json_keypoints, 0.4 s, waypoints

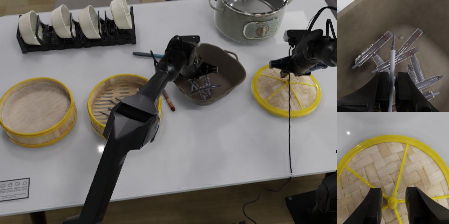R 431 -354 74, 44 -6 -90, -15 -99 -1, 24. L 491 -66 58, 39 -28 -88, -34 -93 15, 6. Camera -298 165 966, 59 -12 -80, -18 -98 1
{"right": {"points": [378.7, -347.4, 182.0, 434.2, -332.7, 74.4, 427.8, -375.8, 74.0]}, "left": {"points": [444.0, -31.7, 163.4, 486.4, -77.4, 60.0, 495.1, -53.7, 56.3]}}

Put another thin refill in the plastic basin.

{"right": {"points": [378.7, -347.3, 182.0, 434.3, -332.4, 74.5, 427.8, -375.8, 74.0]}, "left": {"points": [444.1, -31.3, 162.7, 482.9, -81.3, 59.2, 495.7, -47.2, 54.0]}}
